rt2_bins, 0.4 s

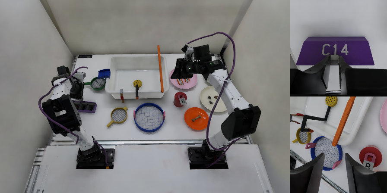R 358 -133 255, 51 55 -66, 37 -83 -41, 39. L 322 424 93, 35 -3 -93, -10 -100 0, 14. Camera -201 36 959, 52 0 -85, -1 -100 0

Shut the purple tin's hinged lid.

0 128 128 128 128 128 128 142 116 129 122 120 69 123 255
